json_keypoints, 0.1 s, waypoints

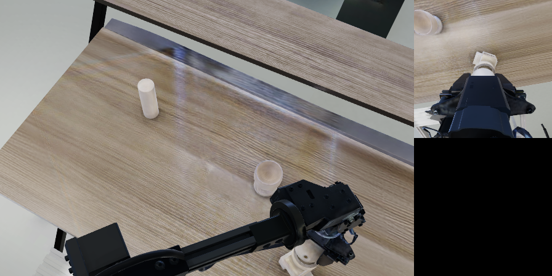R 236 -175 143, -1 1 -100, -22 -98 0, 41. Camera -2 -134 810, 42 22 -88, 46 -89 0
{"arm": {"points": [237.2, -175.5, 263.3, 242.5, -144.8, 143.4, 229.2, -204.4, 143.1]}}

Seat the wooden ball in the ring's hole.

{"arm": {"points": [235.6, -175.8, 265.2, 241.5, -151.0, 145.3, 230.3, -200.3, 145.1]}}
